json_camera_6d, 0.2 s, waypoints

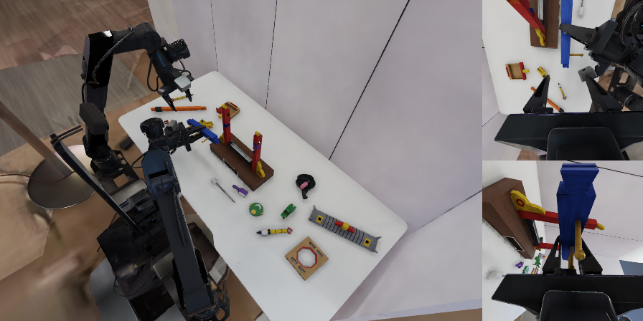R -142 -111 963, 89 -35 28, -5 -70 -72, 27. L -218 -210 941, 28 71 64, -69 62 -38, 69. Camera 900, 0 -57 -82
{"right": {"position": [-0.142, -0.111, 0.963], "rotation": [-0.450, -0.626, 0.637, -0.047, -0.696, -0.717], "gripper": 0.027}, "left": {"position": [-0.218, -0.210, 0.941], "rotation": [0.666, 0.333, -0.668, -0.690, 0.615, -0.381], "gripper": 0.069}}

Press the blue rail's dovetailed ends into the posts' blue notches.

{"right": {"position": [-0.108, -0.096, 0.951], "rotation": [-0.430, -0.658, 0.618, -0.018, -0.678, -0.735], "gripper": 0.000}, "left": {"position": [-0.205, -0.214, 0.920], "rotation": [0.634, 0.268, -0.725, -0.678, 0.644, -0.355], "gripper": 0.070}}
